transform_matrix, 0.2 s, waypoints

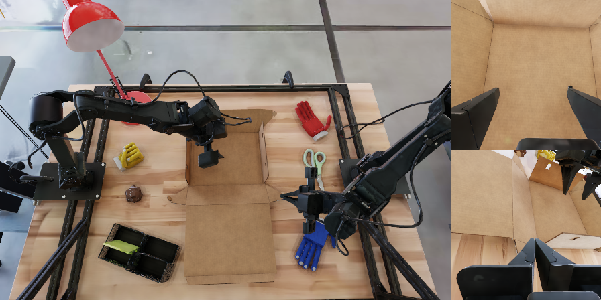R -82 -176 110, 29 76 -58, 93 -7 37, 0. L 100 11 72, 3 -56 -83, -100 -5 0, 75. Camera -253 8 834, 40 -2 -92, -2 -100 1
right matrix: -0.245 0.926 0.287 -0.082 0.645 -0.066 0.761 -0.176 0.724 0.372 -0.581 0.110; gripper: 0.000
left matrix: 0.043 -0.999 0.028 0.100 -0.830 -0.052 -0.556 0.011 0.557 0.001 -0.831 0.072; gripper: 0.075

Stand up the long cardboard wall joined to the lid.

right matrix: -0.180 0.943 0.280 -0.087 0.610 -0.117 0.784 -0.179 0.772 0.312 -0.554 0.106
left matrix: 0.051 -0.998 0.028 0.100 -0.833 -0.058 -0.551 0.012 0.552 0.005 -0.834 0.071; gripper: 0.076
